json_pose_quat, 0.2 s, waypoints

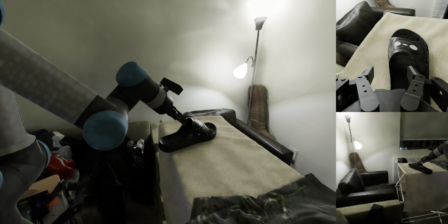R 568 -47 226, 74 6 -67, -11 -97 -21, 60. Camera 161 -436 447, 63 70 -33, 74 -67 -3
{"arm": {"position": [0.568, -0.047, 0.226], "rotation": [0.073, -0.910, 0.093, -0.398], "gripper": 0.060}}

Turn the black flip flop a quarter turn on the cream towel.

{"arm": {"position": [0.578, -0.044, 0.210], "rotation": [0.070, -0.909, 0.096, -0.399], "gripper": 0.042}}
